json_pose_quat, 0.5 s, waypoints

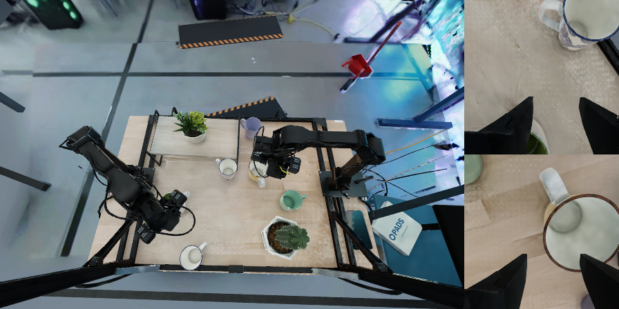R 39 -141 179, 2 5 -100, 29 95 5, 40. L -197 237 183, -27 -29 -92, -82 57 6, 36. Camera -253 20 932, 41 0 -91, 2 -100 0
{"right": {"position": [0.039, -0.141, 0.179], "rotation": [0.005, 0.148, 0.989, 0.027], "gripper": 0.040}, "left": {"position": [-0.197, 0.237, 0.183], "rotation": [0.193, 0.456, -0.866, 0.067], "gripper": 0.036}}

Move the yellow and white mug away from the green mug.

{"right": {"position": [0.038, -0.140, 0.112], "rotation": [0.005, 0.147, 0.989, 0.022], "gripper": 0.041}, "left": {"rotation": [0.194, 0.456, -0.866, 0.067]}}
